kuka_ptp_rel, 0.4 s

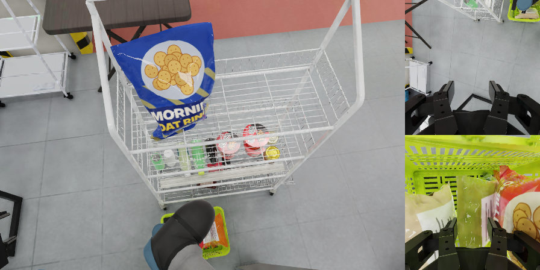R joints -141 32 57 -166 -104 43, 267 70 187, -1 -32 -95, -3 -95 32, 42. L joints -163 -110 155 -160 -95 97, 279 449 1002, 42 3 -91, -90 -14 -42, 50. Camera 152 1 1651, 42 -7 -91, -15 -99 1

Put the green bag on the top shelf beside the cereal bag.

R: PTP_REL {A1 2.10, A2 1.02, A3 -5.05, A4 9.89, A5 -4.36, A6 2.70}
R: GRIP(42.3)
L: GRIP(50.0)
